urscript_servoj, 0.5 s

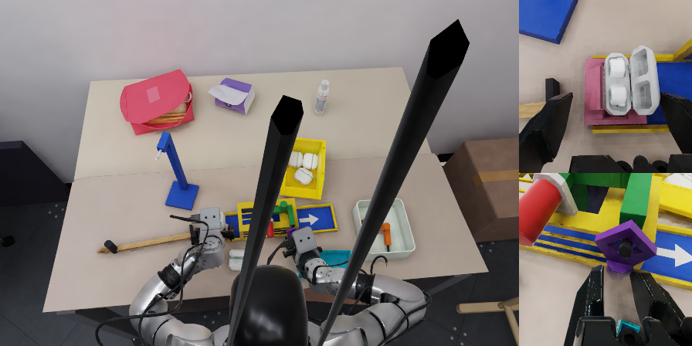R joints -43 -67 67 -35 77 3 -49, 287 -90 54, 78 26 -57, 31 -95 -2, 21. L joints -41 45 -34 -16 -98 37 71, 327 122 40, 70 4 -72, 4 -100 -1, 77. Camera -49 21 1004, 49 -3 -87, -5 -100 1
servoj([-0.7423, -1.1657, 1.1679, -0.6070, 1.3446, 0.0603, -0.8538]) # right
rq_move(189) # right
servoj([-0.7152, 0.7866, -0.5963, -0.2853, -1.7184, 0.6479, 1.2418]) # left
rq_move(14) # left

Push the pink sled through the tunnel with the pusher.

servoj([-0.7556, -1.1641, 1.1595, -0.5952, 1.3618, 0.0751, -0.8470]) # right
rq_move(232) # right
servoj([-0.6542, 0.8645, -0.4208, -0.6101, -1.8303, 0.6707, 1.4510]) # left
rq_move(13) # left
